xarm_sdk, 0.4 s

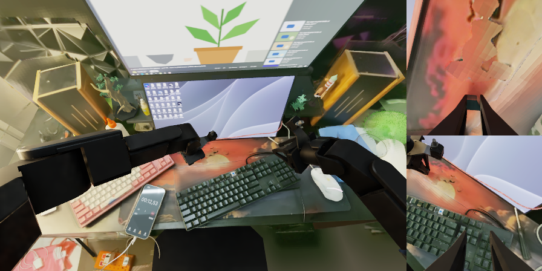R 461 -205 163, 50 43 -75, 65 -76 0, 28. L 499 69 15, 2 -2 -100, -86 -50 0, 16. Base. Camera 218 24 655, 51 0 -86, -1 -100 -1
right.set_servo_cartesian([461.1, -205.0, 162.6, 180.0, -41.2, 40.6])
right.set_gripper_position(240)
left.set_servo_cartesian([499.0, 68.9, 15.3, -179.8, -1.4, -59.8])
left.set_gripper_position(133)
base.move(0.0, 0.0, 0.0)

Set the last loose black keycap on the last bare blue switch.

right.set_servo_cartesian([461.2, -204.8, 162.5, 179.9, -41.2, 40.7])
right.set_gripper_position(254)
left.set_servo_cartesian([500.9, 53.6, 38.4, -180.5, -7.6, -61.0])
left.set_gripper_position(106)
